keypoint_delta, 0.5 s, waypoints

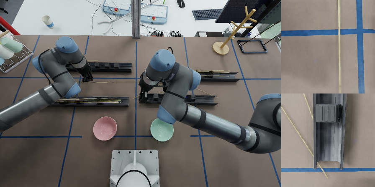R 12 653 262, -24 97 -1, 0 -1 -100, 88. L -313 745 398, 0 100 0, 1 0 100, 15. Camera 808, 2 93 37, 100 -2 0

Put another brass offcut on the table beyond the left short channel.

R500500500499500495500500504 L499549500500501496500501505
